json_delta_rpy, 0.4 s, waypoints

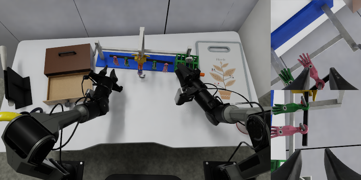R 376 -147 177, 83 55 -8, 13 -5 99, 29. L 400 139 139, 93 -4 -37, 26 79 56, 26. Camera 3 -5 844, 40 4 -92, 0 -100 -4

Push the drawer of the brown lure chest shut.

{"right": {"position": {"x": 0.1, "y": -1.3, "z": -9.4}, "rotation": {"roll": -1.5, "pitch": 2.0, "yaw": -0.4}, "grip": 0.30}, "left": {"position": {"x": -61.0, "y": 39.1, "z": -17.3}, "rotation": {"roll": 18.7, "pitch": 3.6, "yaw": -10.0}, "grip": 0.00}}
